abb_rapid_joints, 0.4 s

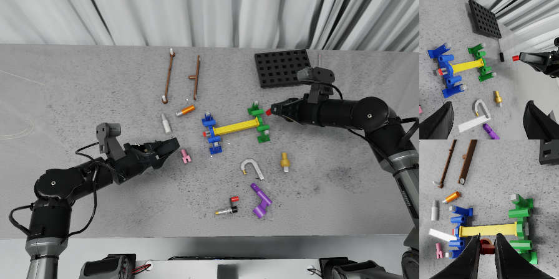R joints 6 89 -76 43 51 -19, 382 -114 151, 46 58 -68, 26 -81 -52, 11. L joints 8 61 -45 -70 62 27, 266 152 186, 59 -72 -37, -21 -58 79, 64. Camera 61 52 740, 37 0 -93, 2 -100 0
T_ROB_R: MoveAbsJ [6.3,89.3,-75.8,42.5,51.3,-18.6], vmax, fine, tool0;
T_ROB_R: g_MoveTo 11.1;
T_ROB_L: MoveAbsJ [8.0,60.6,-45.5,-69.9,62.0,27.5], vmax, fine, tool0;
T_ROB_L: g_MoveTo 63.7;

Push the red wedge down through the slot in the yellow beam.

T_ROB_R: MoveAbsJ [10.2,91.7,-75.1,62.1,50.1,-29.7], vmax, fine, tool0;
T_ROB_R: g_MoveTo 0.0;
T_ROB_L: MoveAbsJ [6.5,64.1,-48.4,-72.0,62.9,15.8], vmax, fine, tool0;
T_ROB_L: g_MoveTo 62.7;
